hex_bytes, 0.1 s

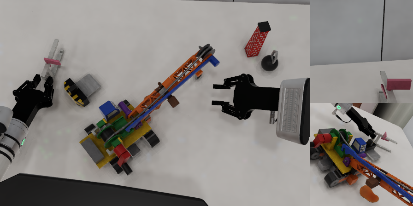R 135 630 275, -73 60 33, 6 -43 90, 27. L -270 714 347, 19 34 92, 98 0 -20, 24. Camera 756, 0 93 38, 100 0 0

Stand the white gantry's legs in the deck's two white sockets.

80080080080080080090B7E57F981E800800800A25
